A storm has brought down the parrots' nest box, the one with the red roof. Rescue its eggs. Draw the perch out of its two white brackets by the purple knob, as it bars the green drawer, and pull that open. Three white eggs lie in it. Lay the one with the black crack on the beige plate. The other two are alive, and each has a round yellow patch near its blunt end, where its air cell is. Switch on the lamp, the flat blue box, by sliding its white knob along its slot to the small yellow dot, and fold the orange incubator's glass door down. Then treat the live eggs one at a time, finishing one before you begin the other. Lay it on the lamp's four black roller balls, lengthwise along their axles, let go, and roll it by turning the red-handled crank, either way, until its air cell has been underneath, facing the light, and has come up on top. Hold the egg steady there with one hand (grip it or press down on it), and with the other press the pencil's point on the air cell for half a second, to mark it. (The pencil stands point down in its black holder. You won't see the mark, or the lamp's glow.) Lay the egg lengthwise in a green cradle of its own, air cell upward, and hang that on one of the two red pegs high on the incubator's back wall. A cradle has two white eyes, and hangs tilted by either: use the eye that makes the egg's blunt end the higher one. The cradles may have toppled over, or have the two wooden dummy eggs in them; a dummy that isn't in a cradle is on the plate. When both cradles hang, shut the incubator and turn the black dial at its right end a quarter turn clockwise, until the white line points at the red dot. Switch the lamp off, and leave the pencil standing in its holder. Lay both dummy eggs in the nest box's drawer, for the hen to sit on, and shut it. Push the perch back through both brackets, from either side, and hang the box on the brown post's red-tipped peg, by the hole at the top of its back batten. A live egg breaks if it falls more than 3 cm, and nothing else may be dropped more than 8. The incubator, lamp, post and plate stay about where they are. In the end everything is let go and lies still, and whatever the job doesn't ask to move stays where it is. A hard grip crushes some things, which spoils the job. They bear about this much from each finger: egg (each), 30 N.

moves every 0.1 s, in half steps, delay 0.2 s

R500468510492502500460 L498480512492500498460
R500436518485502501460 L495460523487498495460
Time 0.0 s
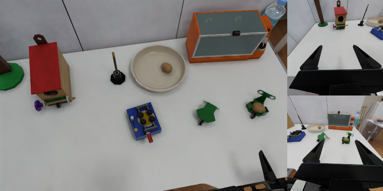C563 R594637279481501598598496519097 L433644248479517596598506520097

R496410538480502500460 L489450543477498493460
R491404551478500499477 L484454556473496492460
R489410573476502499489 L483466572469498490467
R482418584476500499500 L475476581468496489484
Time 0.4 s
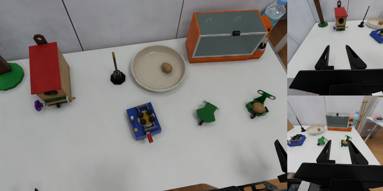C563 R594625284484510598599498516047 L432636252480525595598506520043

R481434600474502499500 L474490595467498491500
R483442613476506499500 L470498604469496492500
R474460625476504497500 L469520612468496489500
R469472630476500497500 L468532616469498490500
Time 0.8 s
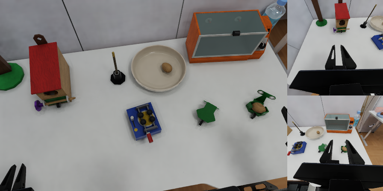C563 R592610301487526596599501514041 L428629267480541589598504521019

R466494634476500497500 L465554619468498489500
R467506638478504497500 L463566621468498489500
R468526636476504497500 L462584613469496490500
R464536633478502497500 L463594607471496490500
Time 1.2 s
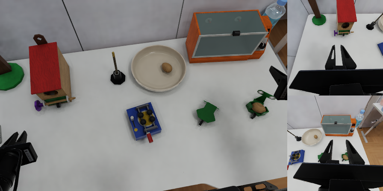C563 R587605326490541591599501510041 L422632289481556581598502521019

R466548624480502498500 L471588582475496491500
R466556615482500496500 L477576561481496492500
R471552590484500497500 L485546532489498496500
R476544568488500498500 L491522512
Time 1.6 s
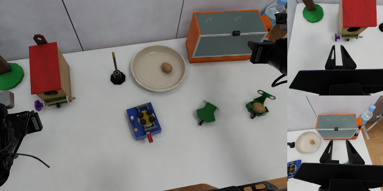C563 R582612351494553585600501507041 L417646307483568571597500523019

R485522534 L495506503
R491502512
R494492501
R494492501
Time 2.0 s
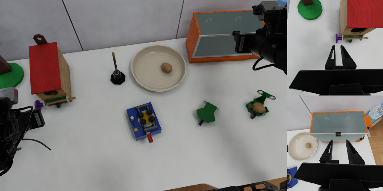C563 R579621362495559580600500506041 L416650309484571568597500523019

R494496499
R494496499
R494496499
R496496499
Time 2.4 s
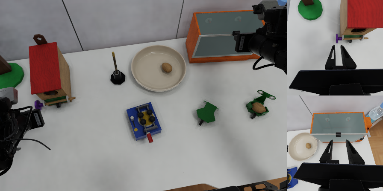C563 R579620362495559581600500506041 L415650309484571568597500524019

hold
hold
hold
hold
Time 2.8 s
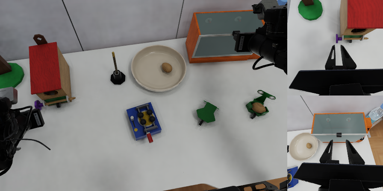C563 R579620362495559581600500507041 L415650309484571569597500524019

R499516522 L497518514
R499534545 L496536528
R500542549 L495548534
R502542541 L495554532
R505520524 L496536518
R506504511 L499520506
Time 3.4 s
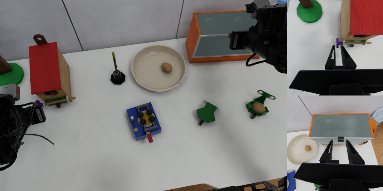C563 R577625368494559580600500507041 L414654315483569570597500524019

R507498504502500500469 L502506500500500502488
R507500504502500500469 L502502500500500502488
R508502502500502500482 L502500500500500500495
R504498503502500500493
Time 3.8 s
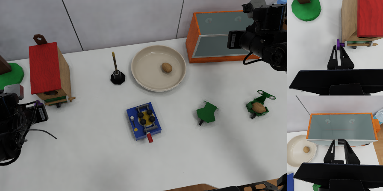C563 R577626370494559580600500508023 L413657316483570569597500524009

R502500502500500500493
R500498502500500500492
hold
hold
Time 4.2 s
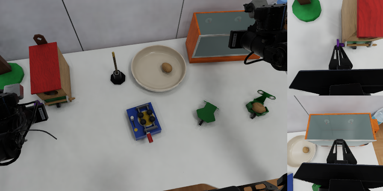C563 R578626371494559580600500507018 L413657317483570569597500524007

hold
hold
R502506470490500500490 L477502493
R502512441478500499490 L451502488
R506522424470500498490 L432502482
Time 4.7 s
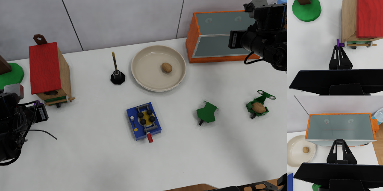C563 R578626370494560580600500507018 L413657317484570569597500523007

R506530424470500498490 L428500481
R506540430470500498490 L430500483
R506544432470500498490 L430500483
R505556436468500497490 L430500483
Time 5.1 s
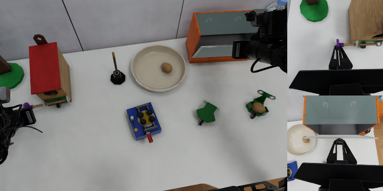C563 R579630358495573569600500508018 L403657314484570570597499523007

R504564440468500497490 L430500483
R504572450468500497490 L432500484
R505576456468502497490 L434500484
R505582466466502497490 L457500491
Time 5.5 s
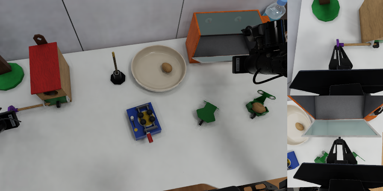C563 R580639347496584554600500508018 L391657311484570569597500523007

R504586472466500497490 L478500496
R503580486470500496490 L494500499
R501572496474500497490 L496498501
R500544500484500499490 L496498501
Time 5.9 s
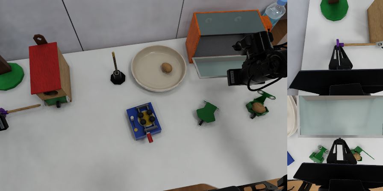C563 R580654340497594534600500508018 L385657309483570569597500525007

R500516500 L496498501
R500500500500500500520
R500500498500500500520
R502502498500500500513
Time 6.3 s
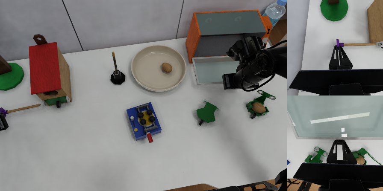C563 R580661339498597525600500508020 L385657309483570569597500524007

hold
hold
hold
hold
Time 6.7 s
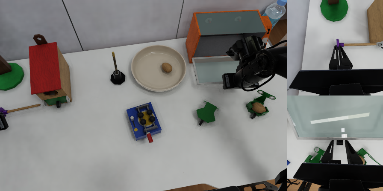C563 R580661340498597525600500508036 L385657309483570569597500524007

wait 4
R500470492 L525488468497492485500
R499440484 L552476437494482468500
R517432459504482501513 L578460420492474458500
R536444436506464501513 L590452419492468451500
R555470424500454500507 L594456432488464450500
R560488429498448500500 L593460444485464454500
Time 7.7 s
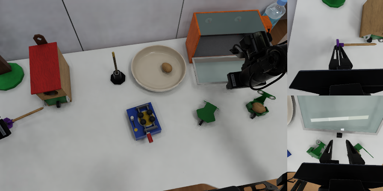C563 R582652335495596526598500519045 L395655298492578563589477539007

R561502443498446500500 L594470458481464455500
R561506453500446500500 L590474470480462457500
R557510471500450502500 L590482480475460462500
R555514483498452502500 L591488486471460463500
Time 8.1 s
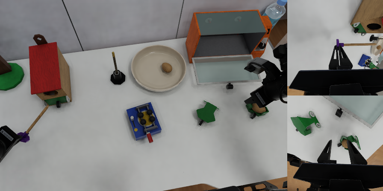C563 R592650322486596522581498558048 L414650287506586551560456567007

R543516499498462500500 L591492496470460467500
R534520511496472499500 L587498502467458471500
R518510512500486502500 L589504514465458474500
R507504506 L588510520460458477500
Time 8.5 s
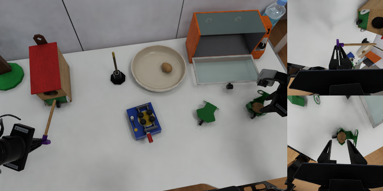C563 R602653319479597515554499584048 L433647284517592535515463592007

L586520536459456483500
L584526546457454489500
L576534559460460494500
L564540566464464497500
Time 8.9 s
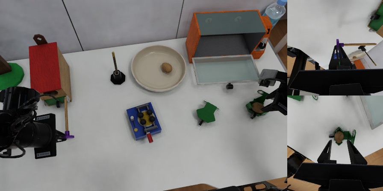C563 R603654320478597514553500585048 L448648289521596519480486597007

L547546567469472500500
L534546562475478503500
L519550539483488503500
L509552516491498502500
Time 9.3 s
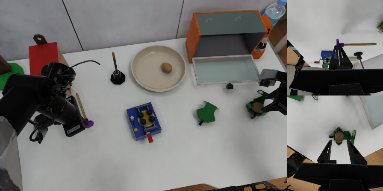C563 R603654320478597514553500585048 L459653301522597504455507589007

L502532500494498501500
L501512496
L498502498500500502514
L498502498500500502514
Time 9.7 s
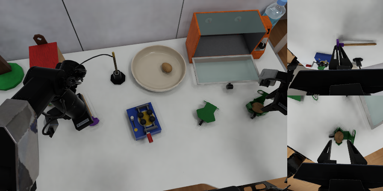C563 R603654320478597514553500584048 L461660305521598499452512587007

L500502498500500500509
hold
hold
hold
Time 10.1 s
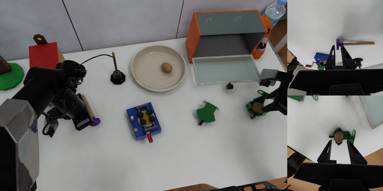C563 R603654320478597514554500584048 L461660305521598499452512587020

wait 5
R498526502498500498495 L492470500500502502500
R496550501498502498495 L483440503502504502500
R493558496 L473450513511524515506
R489554494 L464478515519546526506
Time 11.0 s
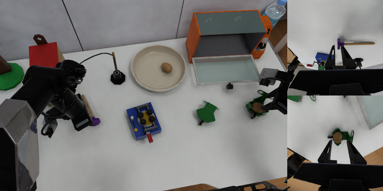C563 R604656322479596517555497583044 L460655304520598497454512588020

R492532498 L465498511519552528500
R495514497 L467504510517552528500
R496506497498498500494 L470504508516554530500
R496504497500498500494 L467504510518554530500
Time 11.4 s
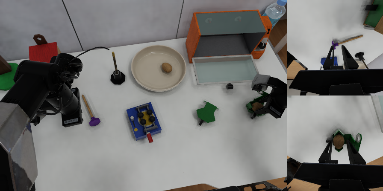C563 R603663321479597515555499583044 L453653307503600505482495598025

R496504497500498500488 L468504508519552528500
R496504497498498500488 L468502506519552528500
R498502500500498500491 L466500505518552530500
R498500500500498500493 L464500505520552531500
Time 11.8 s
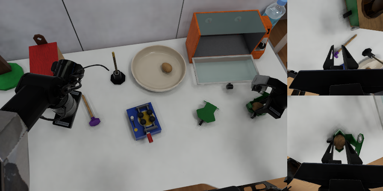C563 R603663321479597515555499583034 L446655309486597520525484595025

R498500500500500500494 L464502505521552529500
R498500500500500500494 L464502505519552528500
R500500500500500500504 L462500506521550529500
L462502506521550529500
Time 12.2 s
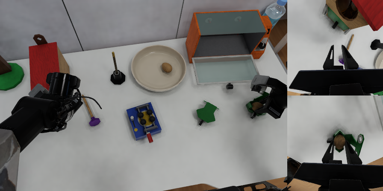C563 R602663321479597515555499584033 L441656312478589540566483574025

L462502504519550528500
L462504504519548526500
L467504503516536522500
L471506500511526517500
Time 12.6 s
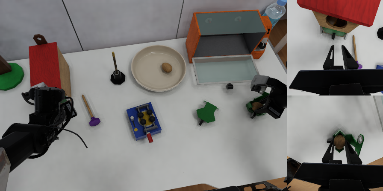C563 R602663321479597515555499584033 L434657314480577561591492540025

L484502499505514507500
L488502498
L494500499
hold
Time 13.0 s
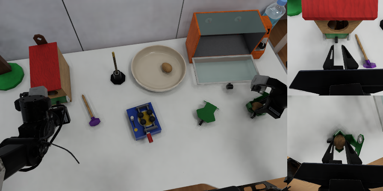C563 R602663321479597515555499584033 L431657315484571569597499524025

hold
hold
hold
hold
hold
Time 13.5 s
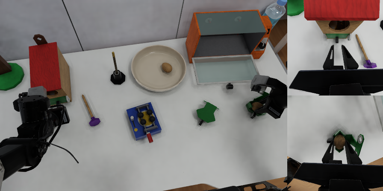C563 R602663321479597515555499584033 L430657314484571569597499524025

hold
R498466502 L496518520502500502500
R498432502 L492534537503500505500
R453428521501518506500 L490548539
R406442540500536510500 L491552533
R373466543497536514500 L494534519
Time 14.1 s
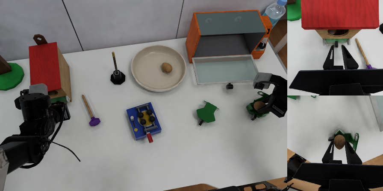C563 R601657320478597513558502581033 L429659319483568571597499523025

R364480543495538515500 L498514510
R360488542495538515500 L499504504498500500494
R360490542495538513500 L499498504500500500494
R358494542495538513500 L497498504500500500488
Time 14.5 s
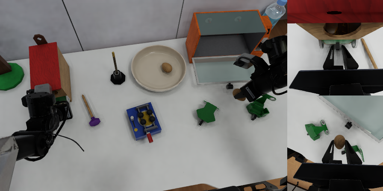C563 R578650328474595516582512557033 L429665321483570569597500523024

R358498542495538515500 L499498504500500500489
R358502542495540515500 L499498504500500500491
R358502542495542515500
R363506539497538516500
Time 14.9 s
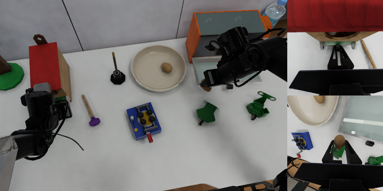C563 R552649336471593521594524525033 L428665322483570570597501524010

R370508536497534514500
R392512529496530511500
R407512526496524509500
R434530521499516506500
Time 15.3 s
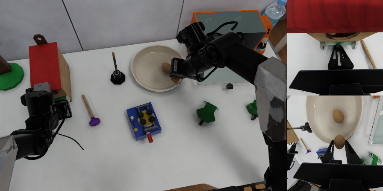C563 R525651345468591527593535492033 L428665322483570569597501524010

R449548520501510504500
R471556510
R482552507
R494532501
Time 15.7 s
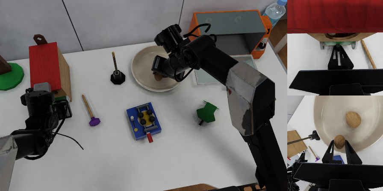C563 R516656349467590529591538484033 L428665322483570569597501524010

R498512498
R498498500502500500514
R496496499502500502514
R496496499500500502509
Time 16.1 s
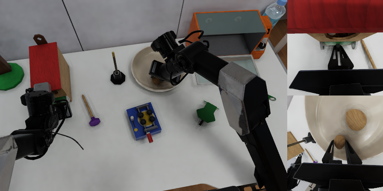C563 R515663349468590529591537483035 L428665322483570569597501524010

hold
hold
hold
hold
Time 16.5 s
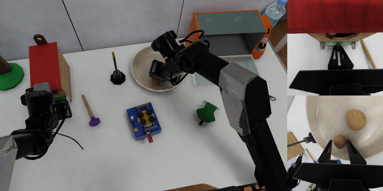C563 R515662349468590529591538483046 L428665322483570569597501524010

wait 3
R508466493503496496500 L508502473
R515430485503492495500 L513502448
R522436474512470482494 L514502431
R527458467519450469494 L517500430
R530486455514446462488 L517502430
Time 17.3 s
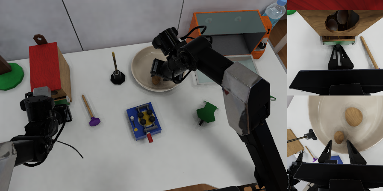C563 R516656347470591528594534490045 L429665318483569570597500523010

R530498453510446461488 L517502428
R532500456510444461492 L517502428
R532498456510444463500 L517502428
R532496456508444463500 L517502430
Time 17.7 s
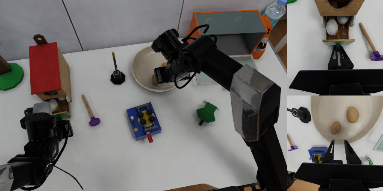C563 R522652340483594530595508531031 L432665305483569570597500523010

R532498456508444463500 L517502430
R529502457506444462500 L516502432
R530502455504444462500 L516502432
R529504457504444462500 L509504455
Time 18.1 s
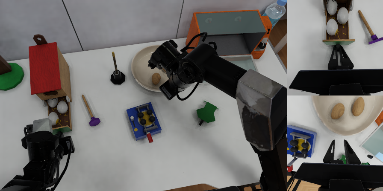C563 R528652332497595531572481566029 L435665293483569570597500524010

R531504457502442462500 L504504478
R531504457500442461500 L499502494500500502521
R529504459500444461500 L499504494498500502521
R529506459498444461500 L502476490498498500540
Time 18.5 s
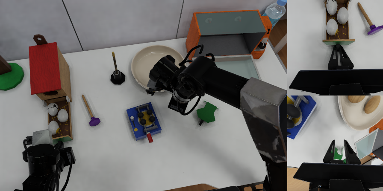C563 R534653324509593535531464588029 L437665287483569570597500523013

R529508459498444461500 L502446488500498500537
R531508459496444458500 L499416514504500499523
R529508457496444458500 L495410536507500497506
R529510459494446458500 L488430559502500498500
